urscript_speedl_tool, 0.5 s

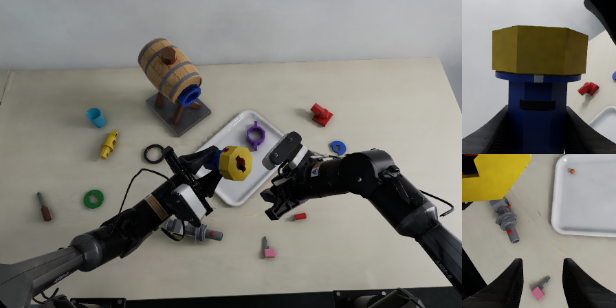R 80 628 231, -53 83 18, 61 23 76, 35. L -30 597 278, 75 -1 66, 41 79 -46, 41. Camera 857, 0 90 44, 100 0 0

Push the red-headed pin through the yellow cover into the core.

speedl(in_tool([-0.066, 0.063, 0.037, -0.08, -0.32, -0.50]), a=5) # right
rq_move(168) # right
speedl(in_tool([0.000, 0.000, -0.001, 0.00, 0.00, 0.00]), a=5) # left
rq_move(183) # left
